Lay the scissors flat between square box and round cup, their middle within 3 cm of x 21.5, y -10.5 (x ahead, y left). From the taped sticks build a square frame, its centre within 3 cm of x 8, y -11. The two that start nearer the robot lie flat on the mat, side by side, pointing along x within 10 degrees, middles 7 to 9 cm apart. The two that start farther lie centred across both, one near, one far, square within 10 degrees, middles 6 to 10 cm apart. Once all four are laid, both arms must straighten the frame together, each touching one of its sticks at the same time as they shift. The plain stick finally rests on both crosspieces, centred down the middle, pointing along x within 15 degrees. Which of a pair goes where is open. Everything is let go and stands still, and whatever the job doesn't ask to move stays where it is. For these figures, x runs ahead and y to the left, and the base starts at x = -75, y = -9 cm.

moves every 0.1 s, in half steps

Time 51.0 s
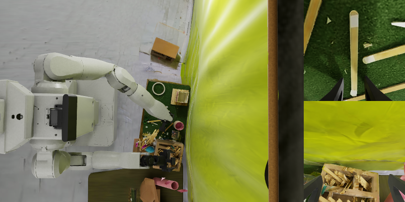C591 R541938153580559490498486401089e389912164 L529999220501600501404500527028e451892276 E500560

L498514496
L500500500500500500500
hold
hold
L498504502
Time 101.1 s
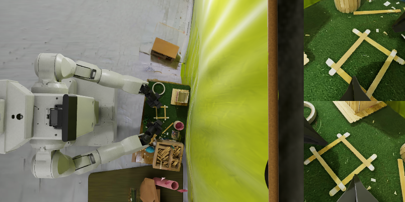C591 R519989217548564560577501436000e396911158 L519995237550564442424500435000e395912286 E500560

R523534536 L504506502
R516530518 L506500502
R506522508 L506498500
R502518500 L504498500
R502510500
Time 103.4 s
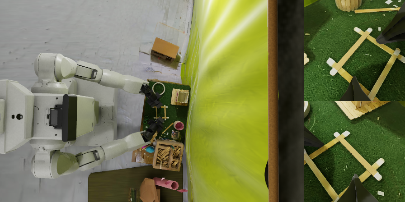C591 R521996219549564560577501436000e401911163 L520996237550564441424500435000e396912286 E500560

R500504494 L500504500
R502502494 L500506500
R502502496 L500506500
R500504496 L500504500
R500504494 L500504498
R500504494 L498506500
R500502496 L500504500
R500504496 L500504500
R500504496 L500504500
R500504496 L500504500
R500502496 L500506500
R500502496 L500504500
R500502496 L500504500
R500504498
R500504498 L498504498
L500504500
L498504498
L498504500
L500504500
L500504500
hold
L500504498
L498504500
R500504500 L498506500
R500510500 L500512500
R500512500 L500514500
R500514500 L500514500
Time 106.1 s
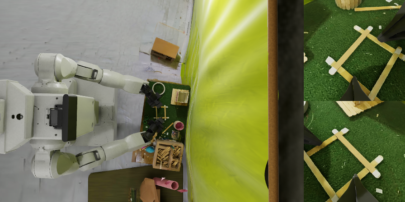C591 R521997218548564560577501436000e402911163 L520997237550564441424500435000e397912286 E500560

R500510502 L500510500
R498510500 L498510500
R498512500 L498512500
R498512502 L498512500
R498512500 L498512502
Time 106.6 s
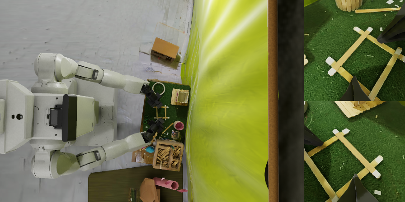C591 R522997218549563560577501437000e403911163 L521997237551563441424500435000e398912285 E500560

R498512498 L498512504
R498512498 L500512504
R498512498 L502514506
R498512496 L502514506
R500514496 L502514508
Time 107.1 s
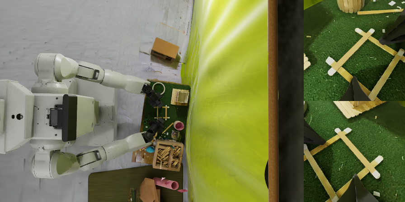C591 R522997218549563561577501437000e403910163 L522997237551562440424501436000e400912285 E500560

R500514496 L502514510
R500514496 L502514510
R498514496 L500514510
R498514494 L500514510
R498514494 L498514508
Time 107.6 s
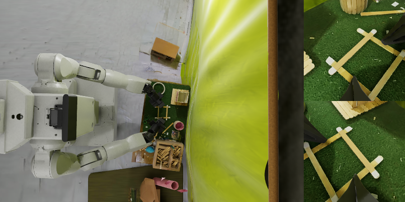C591 R523997218549563561578501437000e404910163 L524997237551562440423501436000e401911285 E500560

R496514496 L494514506
R494516496 L494514506
R494516496 L494516508
R500500500500500500500 L500500500500500500500
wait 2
L498506502
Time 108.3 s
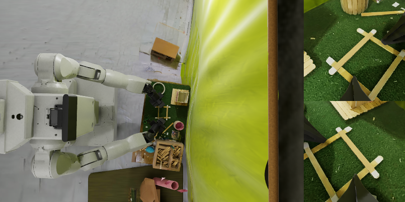C591 R524997218549563561578501437000e405910163 L524997237551562440424501436000e401911285 E500560

R498502504 L498506502
R498504502 L498504502
R498504502 L498504502
R498504500 L498506502
L498506502
R498504500 L498504502
L500504502
R500504500 L498506502
L498504502
hold
L498506502
L498506500
L500504500
hold
L500504502
L498506502
L498506502
L500504500
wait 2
L500504500
L498504500
L498504502
L498504502
L500504500
R498494500 L500504500
R500482500
R496468496500500500514
R492462490500500500505
R479460470500500500506 L500492500
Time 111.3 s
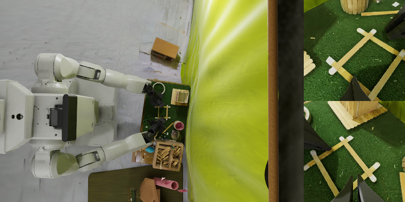C591 R523989219549562561578500437004e401910160 L524997237551562440424500435000e401912285 E500560

R465462457 L498482498
R451468441500502502507 L488474484502494504514
R441476429500502502506 L476476472504488508508
R437480423500500502511 L459484453506480512515
R437482421498500502508 L447490431508476516507
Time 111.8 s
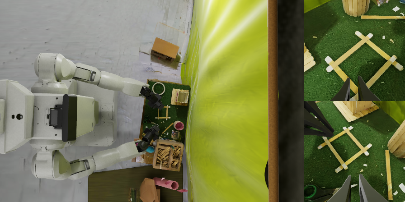C591 R513980204549562561577501437013e387909149 L520992234553569450432500427013e393912281 E500560

R445482417498500502512 L436494413506472516518
R451478417500500502508 L434496409506470516513
R471488447500500500512e469488461 L455500439502480510517e463498465
R488498478498500500508e488496484 L479500466498494504510e492504514
R496504502500500500505e498502500 L502502508500502500506e511508542
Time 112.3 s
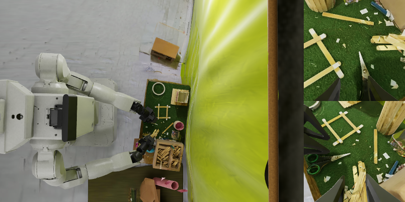C591 R505977189549564559577500436028e378906138 L507991216552575459443495418037e382911270 E500560

R498502510e500504504 L519504542506496498500e515508542
R490490476 L492500494506488502500
R491490472e490496482 L484500474504490502500e490502492
R494496480e492498486 L483498462e496504502
R498506492e500502496 L492502484e508506524
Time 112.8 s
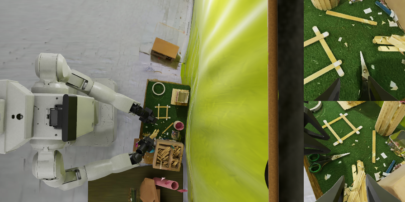C591 R504975187549563560577500437028e377905136 L506990215553577464448496415037e383912273 E500560

R498506500e500502500 L508506522e513506534
R498504500e500504500 L508504520e517506536
R489494470 L488502482504490504500
R489492470500500500506e488494482 L484504478504490504506e494502486
R490498478500500500506e490496486 L487498468496496502506e500504500
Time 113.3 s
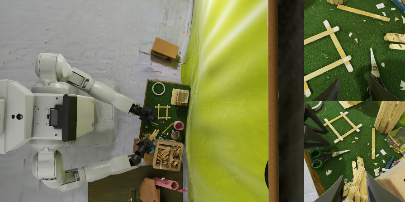C591 R503974184549563560577501437032e375904135 L506991215554579470453499412041e384912276 E500560

R498502492e498502496 L494500484e510504522
R496494478 L496504504504492502500
R496492480e494498488 L500502506506492500500e502504502
R498496486e496498490 L496498486e506504510
R498502496e500502496 L496498480e512504522
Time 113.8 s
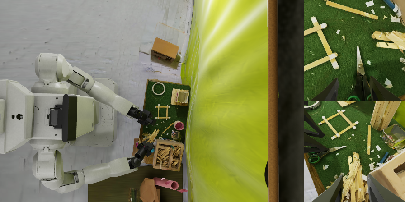C591 R502973181549563560577500436033e374903133 L503991212553580471455498411043e384912278 E500560

Re500502500 L506500504e517504528
R494492478 L502502504504492500500
R494492480500500500505e494496486 L500500498502492500500e502504500
R493492468500500500505 L490498476500494502500
R496496480e498498488 L488502478e502504502
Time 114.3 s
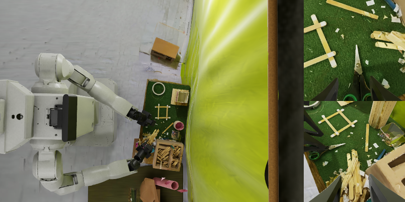C591 R501972177549563560577501436037e373902130 L502991212554581475459500409043e385912279 E500560

R496492478 L494502490500496500500
R494494480 L496502492
R496494478 L500502500
R496498486
R498500496
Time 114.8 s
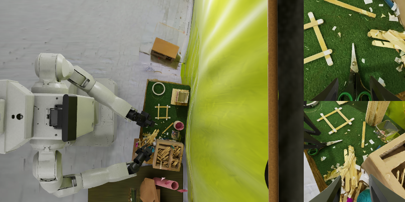C591 R501971173549563560577501436037e372901128 L501991211553581476460499408043e385912279 E500560

hold
hold
Re500502498 Le506504508
L508504498500498500500
L510506494500496500500
L514506498
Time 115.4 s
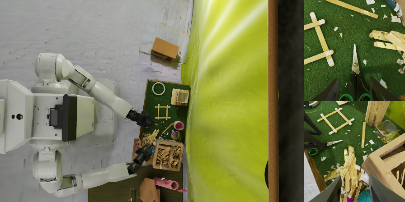C591 R501970173549563560577501436037e372901128 L502992211554581478462500408043e386912279 E500560

L510508494
L508512490500498500500
L506510494
L506510492
L506514494
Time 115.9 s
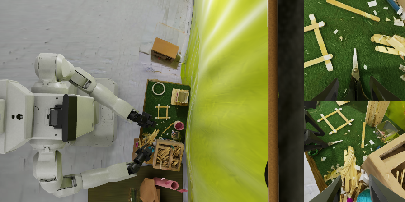C591 R501970173549563560577501436037e372901128 L504993210555581479463500407043e388912277 E500560

L504512496e512504506
L502510498
L500512498
L502516504
L500518504
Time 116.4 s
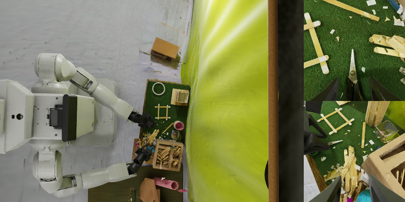C591 R501970173549563560577501436037e372901128 L504995209555581478463500407043e390912277 E500560

L500514502
L500514500
L500514498
L500514498
L500514498
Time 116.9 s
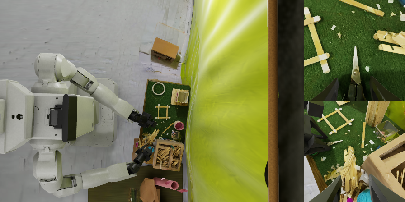C591 R501970173549563560577501436037e372901128 L504998210555581479464500407043e390912277 E500560

L502514498
L500500500
L500500500
hold
hold
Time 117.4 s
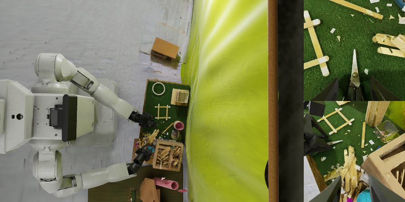C591 R501970173549563560577501436037e372901128 L505997209555580478463500407043e391912276 E500560

L498508500
L498510500
L500508500500500500494
L500506500500500498494
L500506500500500500488
L498506500500500500488
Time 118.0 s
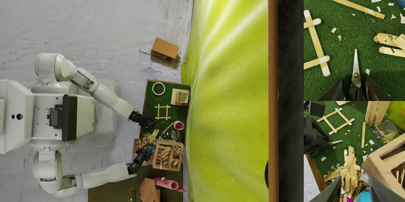C591 R501970173549563560577501436037e372901128 L505998210556580479464501407029e391912276 E500560

L498506498500500500488
L496506498500500500488
L496506498500500502488
L498504498498500502490
L500504498498500500490
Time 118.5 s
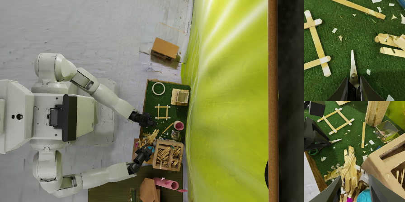C591 R501970173549563560577501436037e372901128 L505998210556580479464501407017e391912276 E500560

L498504498500500500494
L498506498500500500494
L498504498500502500494
L498504498500502500504
L498506498
L498504496
L498504496
L496506496
L496506496
L496506498
L496506498
L496506498
L498504496
L498504496
L498504496
L498506496
L496506498
L496506500
L498506500
L500504498
L498504498
L498506500
L498506500
L498504500
L498504500
L498504498
L498504498
L500494498
L500484500
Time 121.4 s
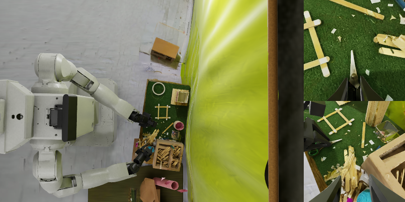C591 R501970173549563560577501436037e372901128 L505997209556580478463500407017e391912276 E500560

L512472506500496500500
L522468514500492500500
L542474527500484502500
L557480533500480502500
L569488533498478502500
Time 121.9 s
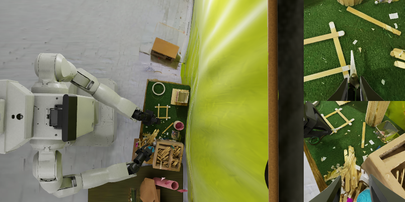C591 R501970173549563560577501436037e372901128 L513992216556581485473500404017e393912274 E500560

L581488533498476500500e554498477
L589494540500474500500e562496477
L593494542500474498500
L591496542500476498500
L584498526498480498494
